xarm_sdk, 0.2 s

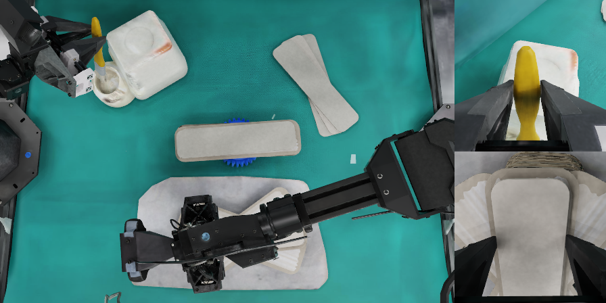R -167 41 61, 0 -2 -100, 99 12 0, 55. L 167 224 197, 61 -65 -45, -73 -68 0, 20. Camera -153 3 811, 20 0 -98, 1 -100 0
right.set_servo_cartesian([-166.9, 41.0, 61.5, 179.9, 1.2, 97.1])
right.set_gripper_position(670)
left.set_servo_cartesian([167.4, 224.5, 197.1, -179.7, -63.2, -47.3])
left.set_gripper_position(240)

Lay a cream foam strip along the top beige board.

right.set_servo_cartesian([-166.0, 41.1, 60.3, 179.9, 1.1, 97.1])
right.set_gripper_position(537)
left.set_servo_cartesian([167.5, 224.0, 192.6, -180.4, -65.0, -47.2])
left.set_gripper_position(108)
